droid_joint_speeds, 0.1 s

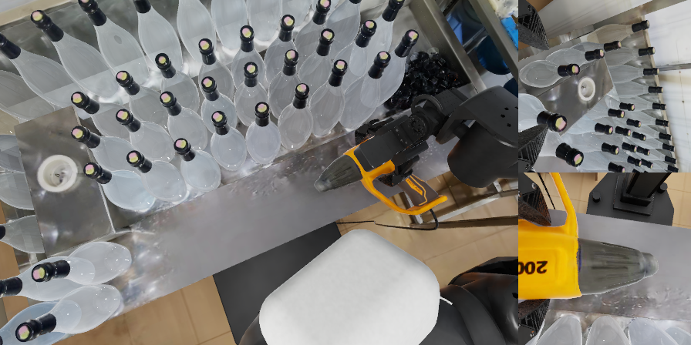R joints 88 -94 -91 -152 -18 55 73, 275 -250 89, -3 17 -99, 99 15 0, 87. L joints 45 55 99 -117 24 65 -94, 272 554 325, 72 -39 -58, -48 -88 0, 92. Camera 201 48 845, 18 -7 -98, -35 -93 0

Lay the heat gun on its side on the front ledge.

[0.01, -0.25, -0.02, -0.04, -0.15, 0.29, -0.18, 0.50, 0.00, 0.00, 0.00, 0.00, 0.00, 0.00, 0.00, 0.00]
